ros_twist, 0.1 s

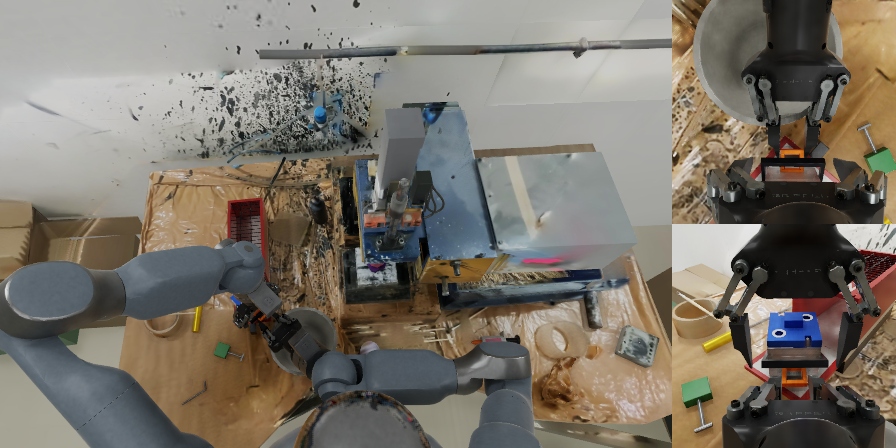R 391 186 55, 62 59 -52, 68 -73 -1, 28. L 393 189 78, -1 0 -100, -69 73 1, 88. Camera 48 24 1187, 47 -3 -88, -5 -100 1

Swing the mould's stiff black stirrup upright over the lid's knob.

right_twist: {linear: {x: 0.000, y: 0.000, z: 0.000}, angular: {x: 0.00, y: 0.00, z: 0.00}}
right_gripper: {position: 0.000}
left_twist: {linear: {x: -0.008, y: -0.008, z: -0.021}, angular: {x: 0.00, y: 0.00, z: 0.00}}
left_gripper: {position: 0.088}
